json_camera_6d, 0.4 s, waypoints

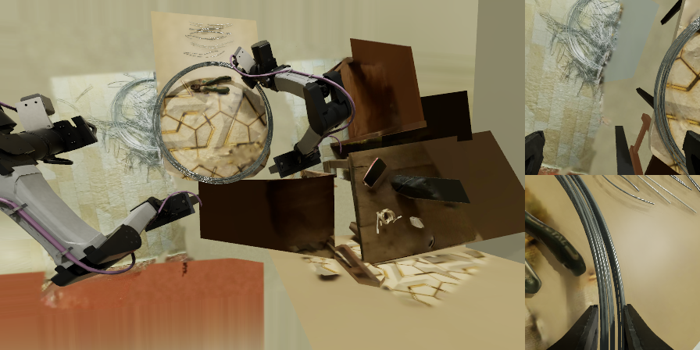R -82 -436 814, -59 -42 69, 56 -83 -3, 16. L -510 -111 521, -25 -37 89, 93 -35 12, 90. Camera 875, 13 -4 -99
{"right": {"position": [-0.082, -0.436, 0.814], "rotation": [-0.585, -0.364, -0.725, 0.556, -0.831, -0.031], "gripper": 0.016}, "left": {"position": [-0.510, -0.111, 0.521], "rotation": [-0.266, -0.862, -0.432, 0.931, -0.346, 0.117], "gripper": 0.090}}

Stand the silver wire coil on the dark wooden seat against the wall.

{"right": {"position": [-0.049, -0.483, 0.661], "rotation": [-0.685, -0.172, -0.708, 0.557, -0.750, -0.356], "gripper": 0.000}, "left": {"position": [-0.510, -0.111, 0.521], "rotation": [-0.266, -0.862, -0.432, 0.931, -0.346, 0.117], "gripper": 0.090}}
